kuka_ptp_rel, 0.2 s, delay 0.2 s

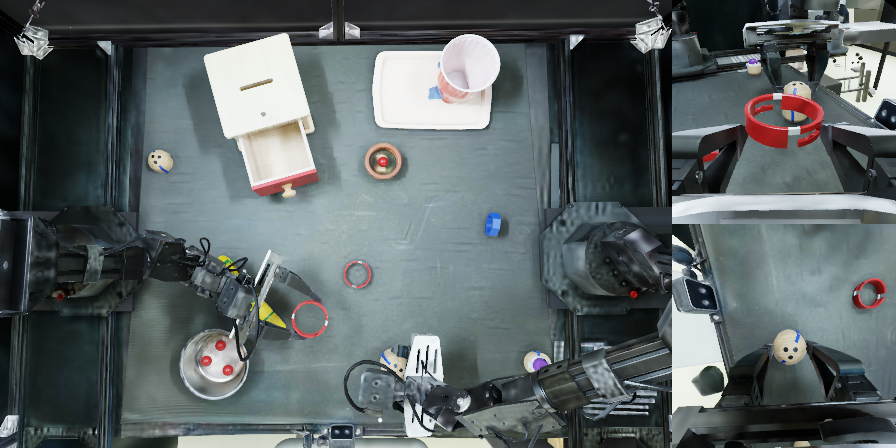R joints 33 10 25 -22 39 55, -187 -95 54, 4 37 -93, 99 -11 0, 47. L joints -1 14 58 25 -67 -7, -95 51 103, -42 -90 -14, -91 42 0, 56. Camera 3 -6 849, 8 1 -100, 0 -100 -1

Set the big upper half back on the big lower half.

R: PTP_REL {A1 -0.17, A2 -0.29, A3 0.30, A4 0.03, A5 -0.51, A6 -0.02}
R: GRIP(62.6)
L: GRIP(16.5)
